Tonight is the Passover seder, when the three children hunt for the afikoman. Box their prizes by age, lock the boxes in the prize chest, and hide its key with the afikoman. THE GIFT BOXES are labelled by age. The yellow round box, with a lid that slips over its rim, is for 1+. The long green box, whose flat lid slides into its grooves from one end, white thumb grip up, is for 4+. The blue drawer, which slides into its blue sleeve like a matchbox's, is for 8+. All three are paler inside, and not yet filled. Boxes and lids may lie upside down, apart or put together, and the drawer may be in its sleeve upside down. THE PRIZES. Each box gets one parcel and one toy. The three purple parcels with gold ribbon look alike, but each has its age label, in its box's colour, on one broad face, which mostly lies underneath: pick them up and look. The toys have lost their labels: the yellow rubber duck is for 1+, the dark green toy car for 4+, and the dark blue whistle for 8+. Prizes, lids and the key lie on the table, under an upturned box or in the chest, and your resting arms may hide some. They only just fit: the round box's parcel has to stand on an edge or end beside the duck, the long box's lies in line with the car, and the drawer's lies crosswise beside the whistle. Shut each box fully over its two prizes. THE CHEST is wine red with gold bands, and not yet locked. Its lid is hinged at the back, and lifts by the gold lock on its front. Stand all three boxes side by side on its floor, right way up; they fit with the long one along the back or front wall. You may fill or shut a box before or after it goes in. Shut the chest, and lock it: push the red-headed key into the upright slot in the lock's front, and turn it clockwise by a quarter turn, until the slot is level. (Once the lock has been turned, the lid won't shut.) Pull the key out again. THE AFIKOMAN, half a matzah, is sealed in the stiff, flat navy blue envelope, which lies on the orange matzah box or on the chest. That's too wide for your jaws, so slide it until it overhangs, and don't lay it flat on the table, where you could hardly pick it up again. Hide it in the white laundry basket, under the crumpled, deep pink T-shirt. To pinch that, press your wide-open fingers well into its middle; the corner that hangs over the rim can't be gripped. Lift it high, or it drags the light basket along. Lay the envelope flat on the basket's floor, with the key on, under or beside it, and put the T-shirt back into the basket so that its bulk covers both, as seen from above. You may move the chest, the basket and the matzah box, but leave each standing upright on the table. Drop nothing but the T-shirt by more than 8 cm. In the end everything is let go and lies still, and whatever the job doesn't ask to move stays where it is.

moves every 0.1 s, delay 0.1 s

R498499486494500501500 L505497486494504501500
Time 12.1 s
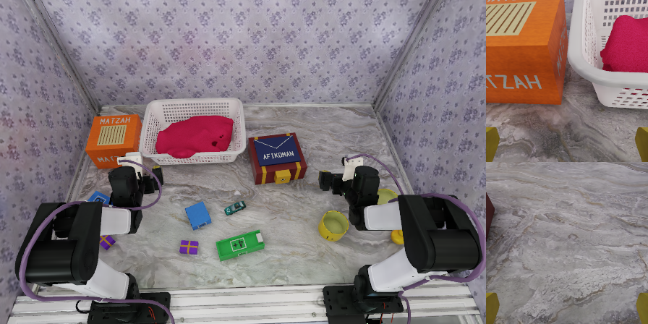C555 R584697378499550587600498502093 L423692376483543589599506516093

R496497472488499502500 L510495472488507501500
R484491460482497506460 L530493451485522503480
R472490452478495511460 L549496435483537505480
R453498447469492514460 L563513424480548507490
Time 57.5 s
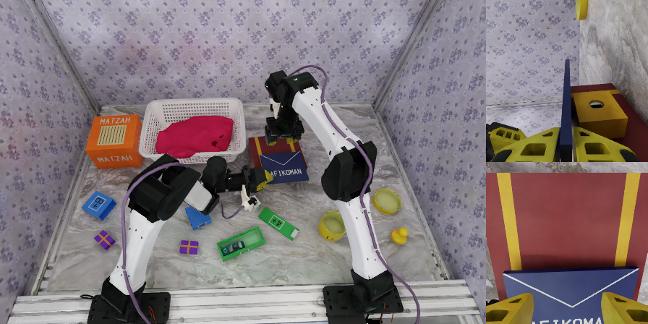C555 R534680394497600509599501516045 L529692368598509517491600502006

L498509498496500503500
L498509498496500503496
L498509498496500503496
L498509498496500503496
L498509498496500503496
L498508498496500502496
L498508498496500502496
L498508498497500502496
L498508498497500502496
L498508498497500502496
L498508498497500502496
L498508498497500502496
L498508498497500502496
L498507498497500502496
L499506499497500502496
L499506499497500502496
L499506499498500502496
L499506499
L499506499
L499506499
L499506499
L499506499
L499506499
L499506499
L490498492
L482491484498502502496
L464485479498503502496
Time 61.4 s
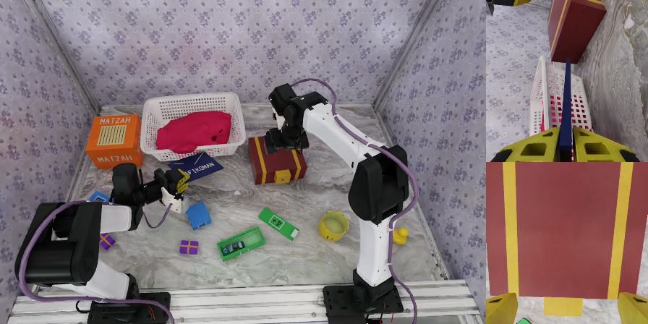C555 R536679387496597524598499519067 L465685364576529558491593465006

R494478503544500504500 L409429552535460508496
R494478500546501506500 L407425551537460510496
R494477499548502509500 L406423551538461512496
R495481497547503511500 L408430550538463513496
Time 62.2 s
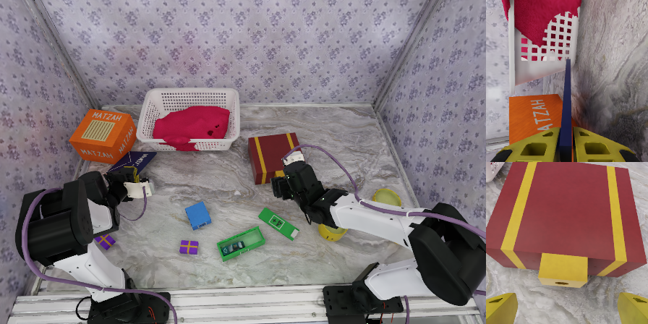C555 R539688366487561578597492522067 L417697377517538591511591460006

R496486496533506519500 L458428536537487516496
R498499495524505514500 L465432532535489515496
R500513491516504509500 L467439529532490514496
R499503497512504508500 L468437527531490514496
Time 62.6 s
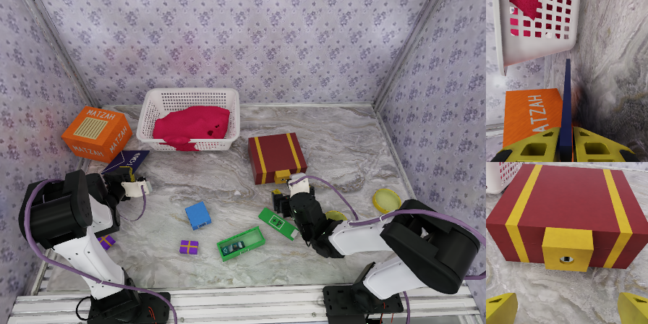C555 R540696360483544588598495521067 L413700380511535593511593464006

R498490503511504508500 L469435526529490513496
R496478509511504509500 L470434525528491513496
R497483508508503507500 L470433525528491513496
R498489505506503505500 L470433525528491513496
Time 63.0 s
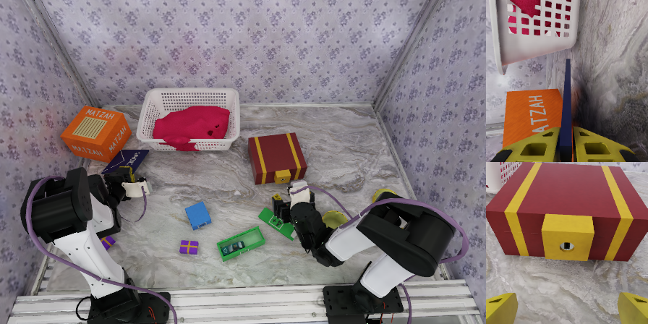C555 R540698359483539591598497520067 L413700380511533594510593466006

R498491504505503504500 L470433525528491513496
R499494503504502503500 L471434524528491513496
R499497503502502503500 L476435521527493513496
R499498502 L482439517526495512496
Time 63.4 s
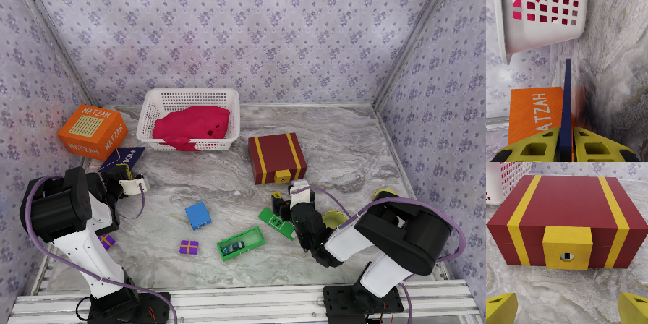C555 R540695360484535592598499518067 L410699382508532594510594467006

L484441515525495512496
L485443514524495512496
L486445512524495512496
L487447510523496511496
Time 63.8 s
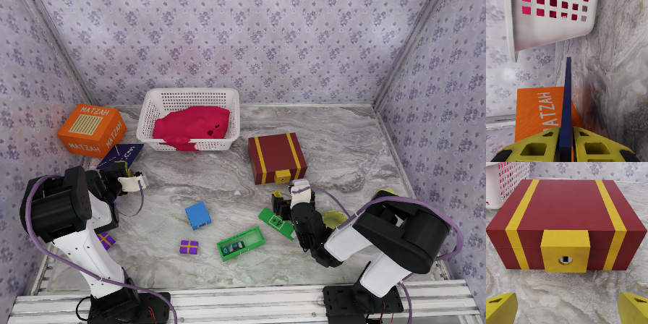C555 R540695360484533593599500517067 L409697384506530595510595470006

L489450509522496511496
L490453508520497510496
L491455507519497509496
L491455507519497509496
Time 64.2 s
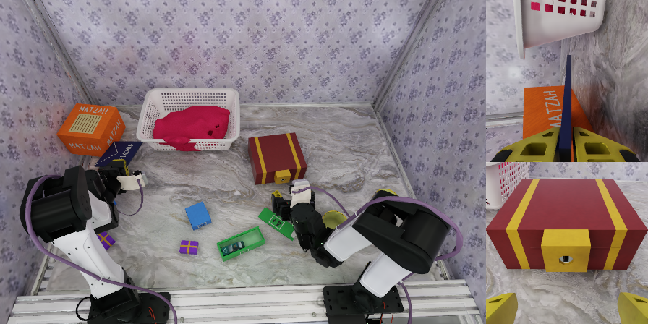C555 R540695360484533593599501516067 L408696384505528596509596472006

L491455507519497509496
L491455507519497509496
L491455507519497509496
L491455507519497509496
L491455507519497509496
L491455507519497509496
L491455507519497509496
L491456507519497509496
R500500500 L500500500500500500496
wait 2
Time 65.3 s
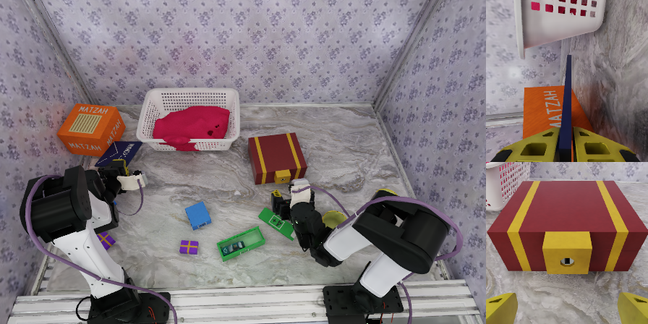C555 R540695360484533593599501516067 L408695384505528596509596472006

hold
hold
hold
R500498500
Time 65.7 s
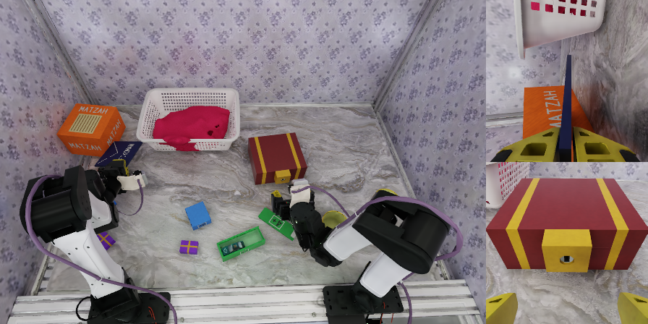C555 R540695360484534593599500516067 L408696384505528596509596472006

R500498500
R500497500
R500497500
R500497500
R499498500
hold
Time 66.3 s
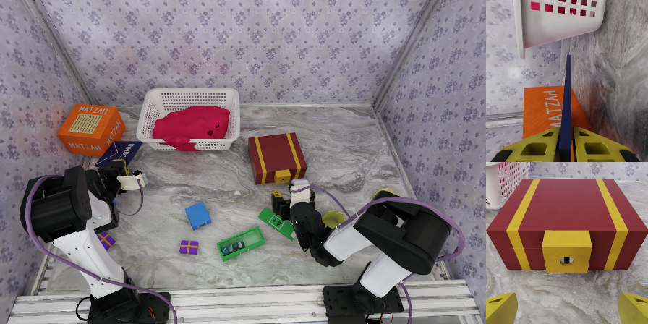C555 R540695360484534593599501516067 L408696384505528596509596472006

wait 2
L501496491
L502494481500501500496
L503492471
L504491462
L506491460499502500496
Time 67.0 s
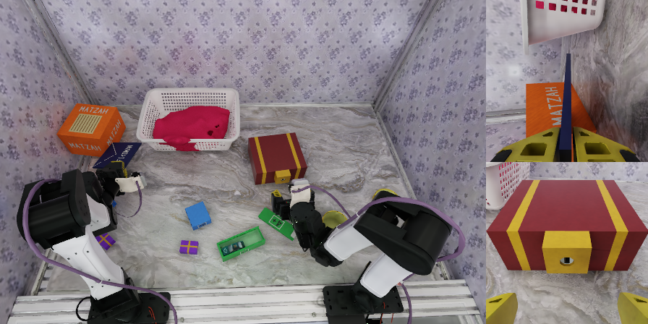C555 R540695360484534593599501516067 L408694382504528596509595472006

L508492461499504499496
L511491463499505499496
L514491465500507498495
L511482476504511500496
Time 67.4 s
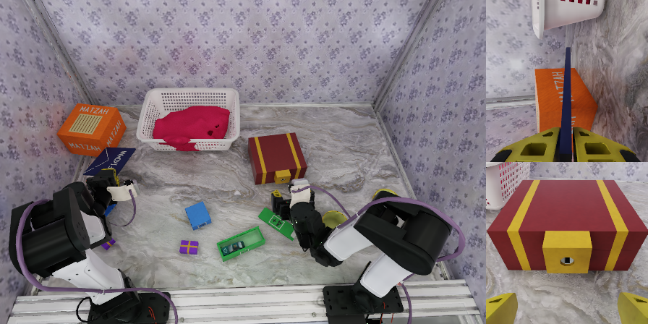C555 R540695360484534593599501517067 L405688370500527596509596473006

L509473486509514501496
L523474497509524500496
L533473507510531499496
L535473511510532499496
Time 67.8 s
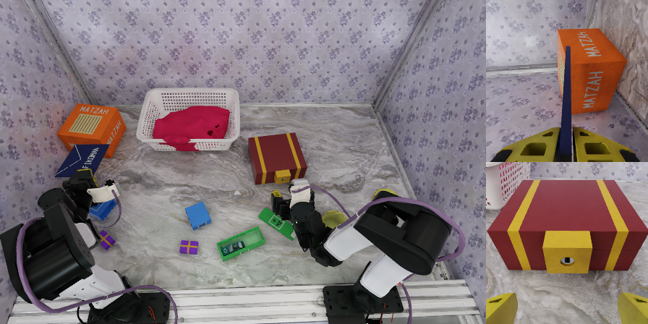C555 R540695360484534593599501517067 L392679366485520597504598481006

L537478510509532499496
L544492507505531497496
L550505504501530496496
L554513503498529494496
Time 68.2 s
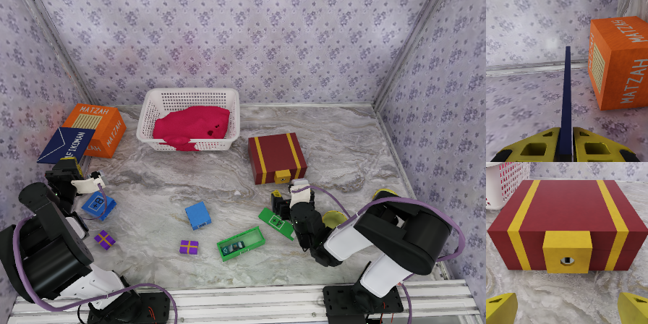C555 R540695360484534593599501517067 L385667368487507599496600492006

L554514502498528494496
L553514502498527494496
L553514502498527494496
L549514501498526494496
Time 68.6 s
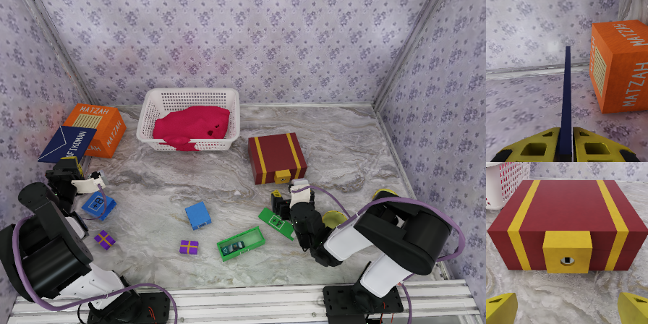C555 R540695360484534593599501517067 L386667368489507599495600493006

L546512499498524494496
L539509497498521495496
L531504497499518496496
L525501498500515497496
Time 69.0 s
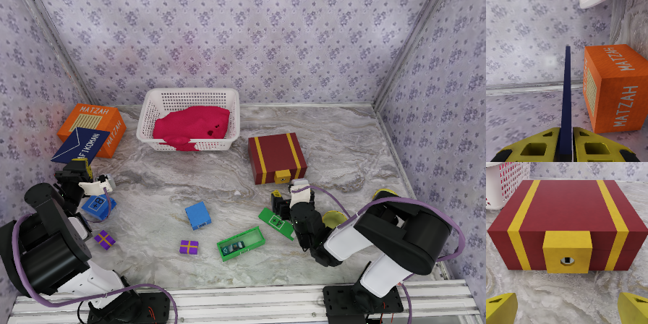C555 R540695360484534593599501517067 L393670369500509600498600491006

L520500498500512498496
L516500498500510499496
L512500498500507499496
L508500499500505500496
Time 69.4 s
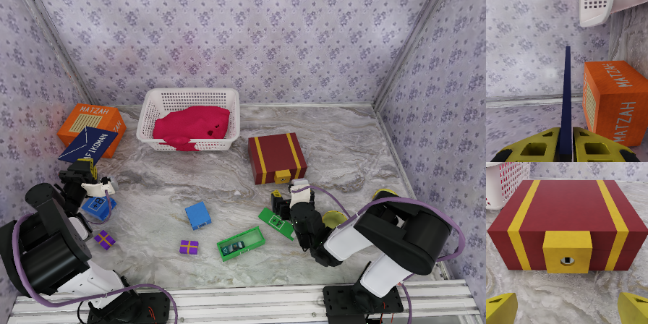C555 R540695360484534593599501517067 L397670369509508599499600492006

L504500499
hold
hold
hold
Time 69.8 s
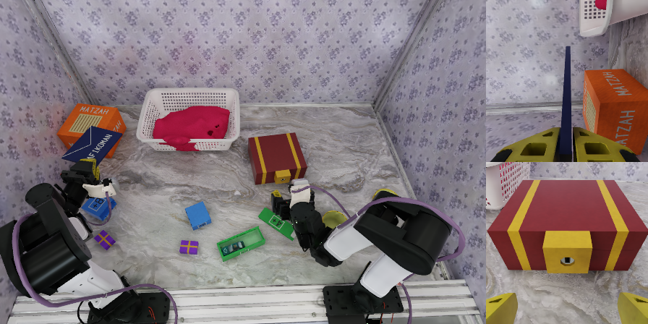C555 R540695360484534593599501517067 L399670369513508599499600492006

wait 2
L490500511501497500496
L483500522503495500496
L475502534503494500496
L468499542505492500496
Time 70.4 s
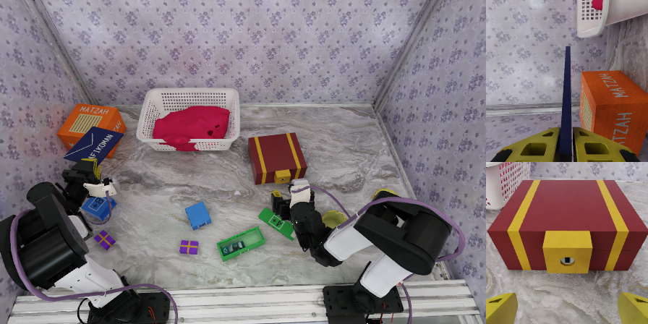C555 R540695360484534593599501517067 L398673372513509599501600491006

L465495544506491501496
L464496544506491501496
L465497543506491500496
L466498543506491500496
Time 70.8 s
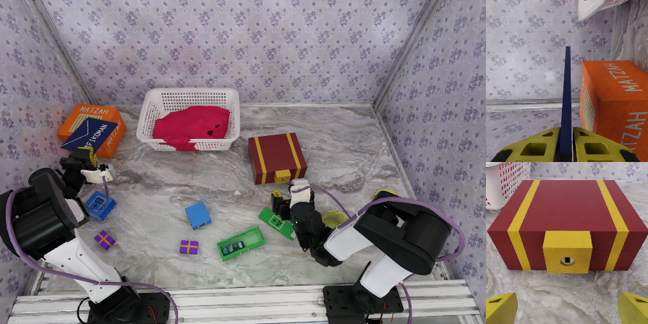C555 R540695360484534593599501517067 L391675383511507599501600493006

L470500538505492500496
L474502532505492500496
L481507521505494501496
L486511513504495501496
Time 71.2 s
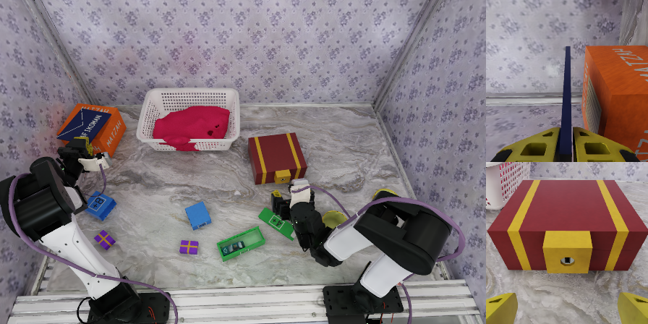C555 R540695360484534593599501517067 L382677395507504600501600496006

L489513507503495501496
L491510506503495501496
L491507506504495501496
L491507506503496501496
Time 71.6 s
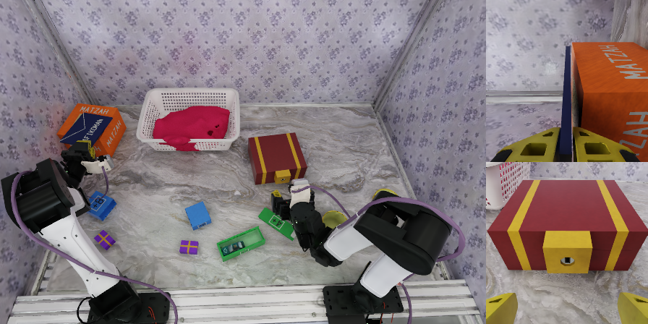C555 R540695360484534593599501517067 L382683396506505600502600495006

L491504505503496500496
L492502505502496500496
L492501505501496499536
L492501505501496499536
